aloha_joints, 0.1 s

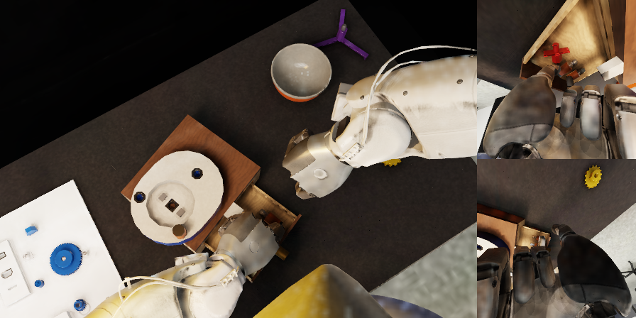R joints 144 -37 -76 117 -135 -20 19, 352 -200 157, 27 -22 -94, -7 -97 21, 27, tips -43 -76 195, -40 -113 198, -22 -78 99, -2 -81 93, 16 -87 81. L joints 87 -24 -38 105 -132 -6 -20, 310 -68 40, 23 -18 -96, 40 -88 26, 26, tips -43 78 190, -41 115 195, -20 79 100, 0 81 94, 18 85 83. Camera 222 31 955, 26 -15 -95, -50 -86 0
[1.525, -0.416, -0.660, 1.827, -2.299, -0.102, -0.352, 0.27, -0.043, 0.078, 0.190, -0.041, 0.115, 0.195, -0.020, 0.079, 0.100, 0.000, 0.081, 0.094, 0.018, 0.085, 0.083, 2.516, -0.646, -1.325, 2.043, -2.359, -0.356, 0.339, 0.29, -0.043, -0.076, 0.195, -0.040, -0.113, 0.198, -0.022, -0.078, 0.099, -0.002, -0.081, 0.093, 0.016, -0.087, 0.081]

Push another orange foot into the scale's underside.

[1.520, -0.411, -0.661, 1.819, -2.300, -0.106, -0.355, 0.29, -0.043, 0.078, 0.190, -0.041, 0.115, 0.195, -0.020, 0.079, 0.100, 0.000, 0.081, 0.094, 0.018, 0.085, 0.083, 2.516, -0.646, -1.325, 2.043, -2.359, -0.356, 0.339, 0.28, -0.043, -0.075, 0.195, -0.040, -0.113, 0.198, -0.022, -0.078, 0.099, -0.002, -0.081, 0.093, 0.016, -0.087, 0.081]
